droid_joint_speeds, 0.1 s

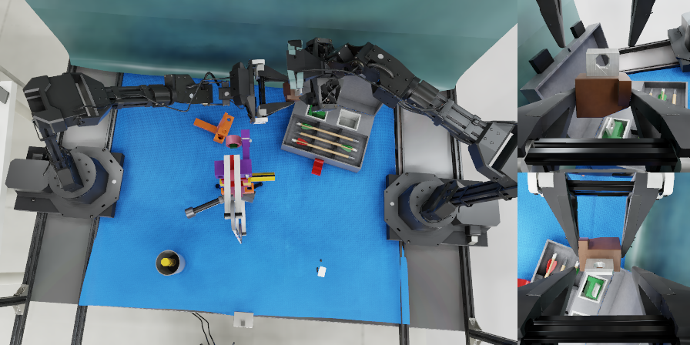R joints -34 -5 6 8 58 -49, 225 -97 275, 16 45 -88, 95 15 26, 54. L joints 30 19 19 37 -39 -14, 230 -72 223, 16 -98 -9, -96 -13 -25, 48. Camera -195 -21 1047, 25 1 -97, 8 -100 1

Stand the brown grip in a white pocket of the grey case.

[0.02, 0.05, 0.02, 0.00, -0.08, 0.01, 0.18, 0.00, 0.00, 0.00, 0.01, 0.00, -0.01, 0.94]
